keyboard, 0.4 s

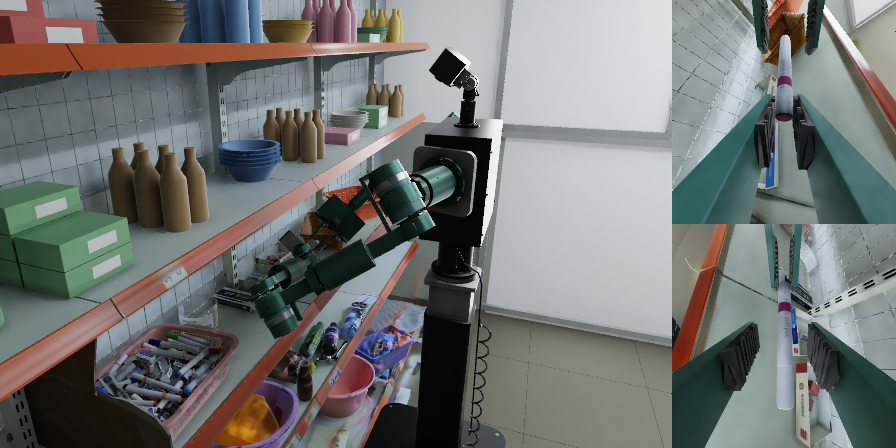R -67 639 1564, -69 57 -44, -72 -64 29, 42. L -107 650 1492, -5 43 90, 72 64 -27, 14. Camera 779, 0 34 94, 100 0 0

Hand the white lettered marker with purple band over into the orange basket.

R> a4 f3 s2 L> x14
